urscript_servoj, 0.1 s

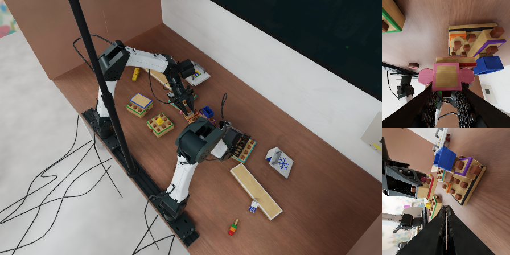R joints 8 111 43 20 -62 23, 338 -53 66, 19 92 -36, 30 -40 -87, 0. L joints -14 110 76 -47 43 -100, 335 49 115, -5 -70 -71, 99 -12 5, 31. Camera -168 -549 1070, 38 44 -81, 76 -65 0
servoj([0.1320, 1.9427, 0.7425, 0.3486, -1.0892, 0.4016]) # right
rq_move(255) # right
servoj([-0.2393, 1.9139, 1.3216, -0.8269, 0.7538, -1.7403]) # left
rq_move(169) # left

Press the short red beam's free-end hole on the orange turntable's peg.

servoj([0.1346, 1.9492, 0.7473, 0.3463, -1.1243, 0.3950]) # right
servoj([-0.2397, 1.9118, 1.3019, -0.8367, 0.7733, -1.7583]) # left
rq_move(255) # left
